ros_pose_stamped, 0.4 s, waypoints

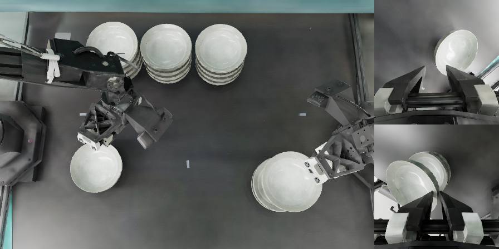R -67 -246 141, -17 34 -93, 47 -80 -38, 9. L 2 172 88, -33 19 -93, -80 47 38, 37. Camera -162 -4 799, 26 1 -96, 1 -100 -1
right_pose: {position: {x: -0.0668, y: -0.2461, z: 0.1413}, orientation: {x: -0.948, y: -0.254, z: 0.038, w: 0.189}}
right_gripper: {position: 0.0090}
left_pose: {position: {x: 0.0022, y: 0.1724, z: 0.0876}, orientation: {x: 0.486, y: -0.852, z: -0.166, w: 0.098}}
left_gripper: {position: 0.0367}

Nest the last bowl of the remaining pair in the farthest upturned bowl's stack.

right_pose: {position: {x: -0.0669, y: -0.2437, z: 0.1430}, orientation: {x: -0.948, y: -0.252, z: 0.037, w: 0.193}}
right_gripper: {position: 0.0000}
left_pose: {position: {x: 0.0024, y: 0.1760, z: 0.0864}, orientation: {x: 0.488, y: -0.850, z: -0.174, w: 0.100}}
left_gripper: {position: 0.0380}
